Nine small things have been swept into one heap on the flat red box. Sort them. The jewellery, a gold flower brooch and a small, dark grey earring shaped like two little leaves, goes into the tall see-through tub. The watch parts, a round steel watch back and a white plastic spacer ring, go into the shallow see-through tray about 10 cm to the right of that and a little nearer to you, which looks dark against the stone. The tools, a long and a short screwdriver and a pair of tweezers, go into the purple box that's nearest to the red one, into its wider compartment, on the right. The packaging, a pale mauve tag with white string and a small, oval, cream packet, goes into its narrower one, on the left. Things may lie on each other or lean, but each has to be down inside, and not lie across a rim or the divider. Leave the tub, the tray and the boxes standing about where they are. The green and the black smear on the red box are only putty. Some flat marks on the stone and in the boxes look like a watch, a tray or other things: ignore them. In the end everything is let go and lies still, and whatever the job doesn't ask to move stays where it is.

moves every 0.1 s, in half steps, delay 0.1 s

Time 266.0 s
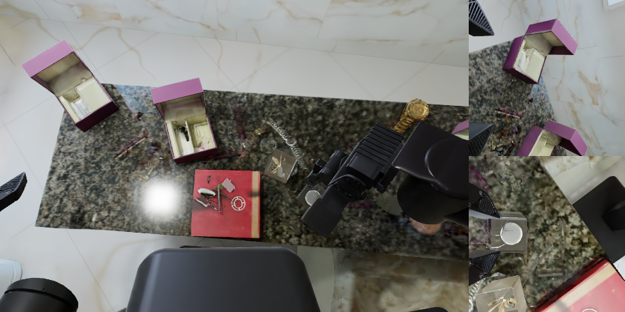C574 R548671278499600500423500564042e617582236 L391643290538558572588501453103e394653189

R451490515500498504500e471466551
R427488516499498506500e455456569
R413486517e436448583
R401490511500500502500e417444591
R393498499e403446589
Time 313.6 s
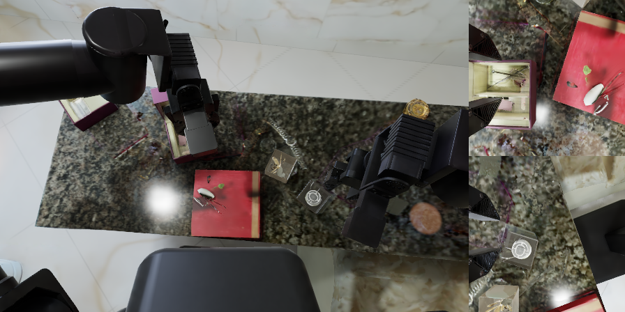C574 R556663277500600500409500541037e622587226 L478667314500600500404500473049e402578281

hold
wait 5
L506504481500512500500e500500500
L521512433502538500500e502502502
L531522380502566500500e504502504
L526526346498582500500e507504505
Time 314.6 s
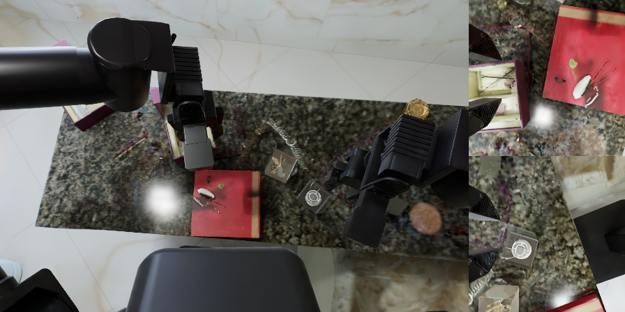C574 R556663277500600500409500541037e622587226 L482669302500600502400500498049e403578282

L510522352496576500500e507506505
L501514397498550500500e504504504
L499508456498520500500e502502502
L501504488
hold
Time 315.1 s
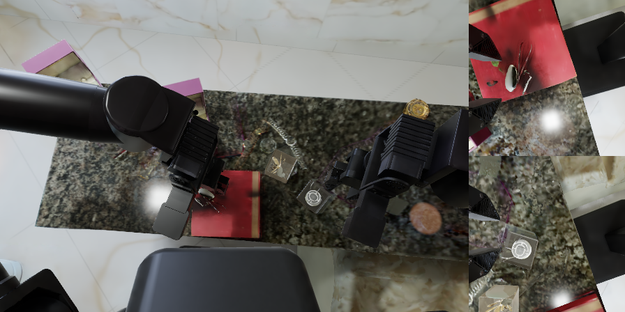C574 R556663277500600500409500541037e622587226 L483672281500600500407500535049e404579282

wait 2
L499512494
L497520490
L495524487
L495526487
L497528490
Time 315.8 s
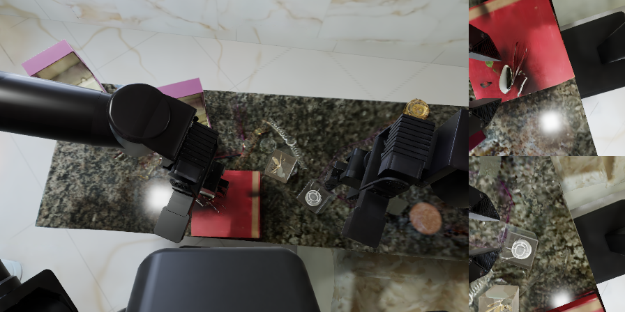C574 R556663277500600500409500541037e622587226 L483676280500600500406500535049e404581283

L497528494
L498522496
L498518498
L498510500500500500460
L498504498500500500460
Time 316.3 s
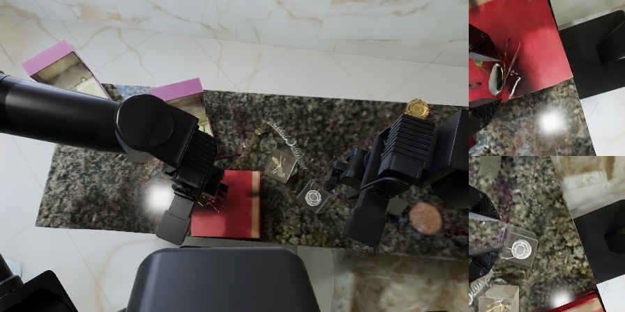C574 R556663277500600500409500541037e622587226 L483680279500600500407500536041e405583284

L500502500500500500460
L500502500500500500460
L500502500500500500460
L500496500
L500490500
L500478500
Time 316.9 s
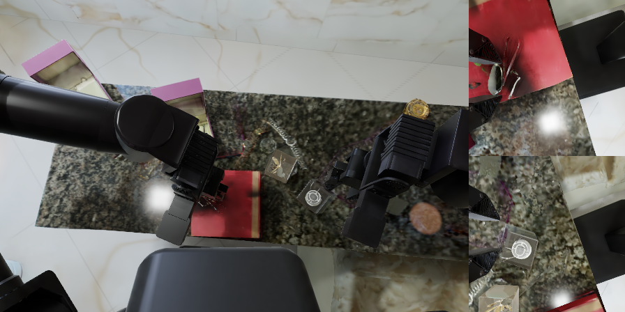C574 R556663277500600500409500541037e622587226 L483680279500600499407500536041e404582283

L500470502
L500468502
L500468502
L500466502
L500466502
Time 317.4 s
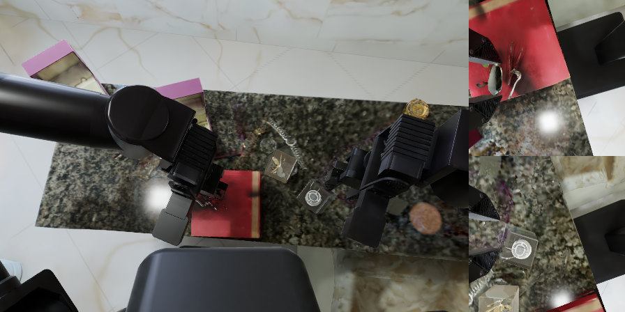C574 R556663277500600500409500541037e622587226 L482673279500600499406500535041e403579282

L500468504
L500468502
L500468502
L500474504
L500486504502454500490
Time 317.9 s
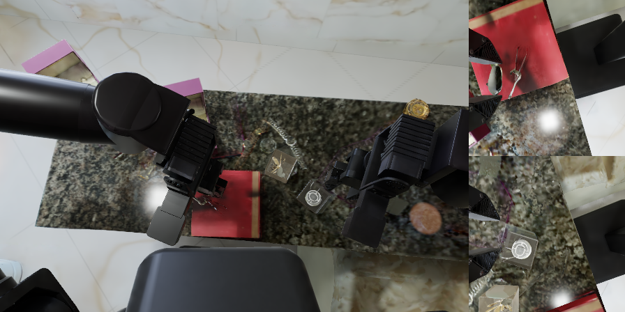C574 R556663277500600500409500541037e622587226 L482666279500600499407500536041e402576280

L502494502502414500490
L493498495500440500490
L497498494500442500490
L500498500500450500490
L500498496502438502490
